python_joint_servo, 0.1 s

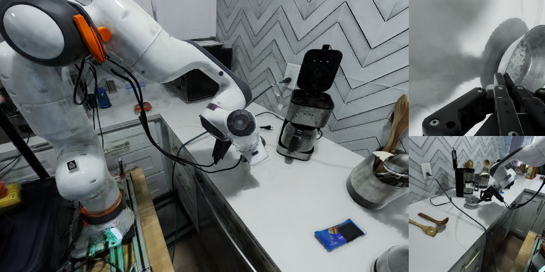R joints 4 0 -18 -137 69 146 -21, 564 -59 44, 50 42 -76, 58 49 65, 5. Camera 152 -484 515, 36 73 -57, 89 -45 -2
arm.servo_j([0.076, -0.006, -0.308, -2.398, 1.206, 2.553, -0.368])
arm.gripper.move(0.005)

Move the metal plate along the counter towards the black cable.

arm.servo_j([0.076, 0.027, -0.308, -2.384, 1.216, 2.547, -0.382])
arm.gripper.move(0.000)
